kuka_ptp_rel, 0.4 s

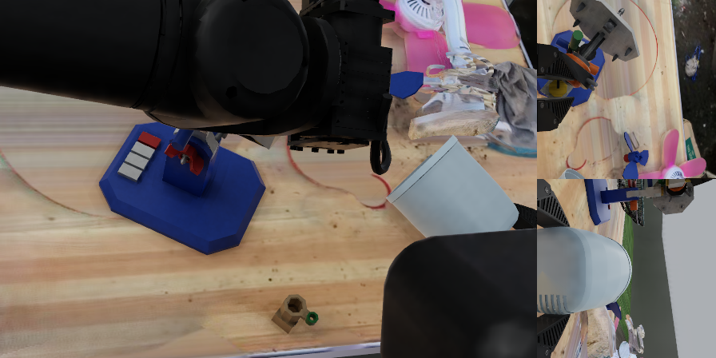R joints 30 -24 -15 -89 -32 -24 54, 378 -312 47, 79 61 -8, 61 -79 -4, 95. L joints 59 149 71 -128 165 -3 74, 424 -8 268, 48 -4 -88, -12 -99 -2, 20. Camera 4 201 850, 48 -26 -84, -16 -96 21

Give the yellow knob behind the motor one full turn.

R: PTP_REL {A1 -0.03, A2 0.00, A3 0.04, A4 0.08, A5 0.01, A6 -0.08, A7 0.00}
R: GRIP(84.4)
L: PTP_REL {A1 -1.45, A2 -3.21, A3 -0.10, A4 12.96, A5 -12.31, A6 36.55, A7 -22.09}
L: GRIP(9.0)
